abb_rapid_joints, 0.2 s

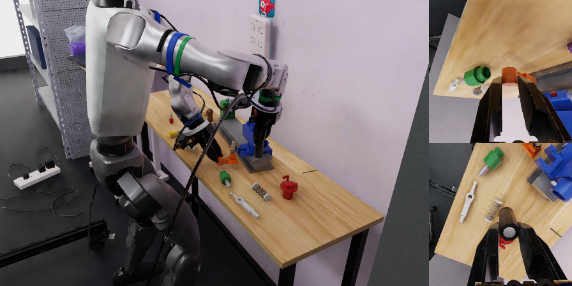R joints -66 -54 73 15 -4 -7 72, 282 -133 140, -9 10 -99, 76 65 0, 20. L joints -61 22 -113 4 91 4 -39, 212 -19 40, 42 -39 -82, 68 73 0, 17. Camera -87 -875 585, 28 83 -48, 95 -32 0
T_ROB_R: MoveAbsJ [-66.3,-54.3,72.6,14.8,-3.7,-7.1,71.7], vmax, fine, tool0;
T_ROB_R: g_MoveTo 19.7;
T_ROB_L: MoveAbsJ [-61.5,22.1,-112.8,4.1,91.3,4.0,-38.6], vmax, fine, tool0;
T_ROB_L: g_MoveTo 16.8;

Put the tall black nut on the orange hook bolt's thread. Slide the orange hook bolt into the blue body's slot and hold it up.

T_ROB_R: MoveAbsJ [-68.0,-52.8,73.0,17.0,-4.7,-12.1,72.3], vmax, fine, tool0;
T_ROB_R: g_MoveTo 0.0;
T_ROB_L: MoveAbsJ [-61.9,21.7,-112.2,4.2,91.1,3.9,-38.6], vmax, fine, tool0;
T_ROB_L: g_MoveTo 0.0;
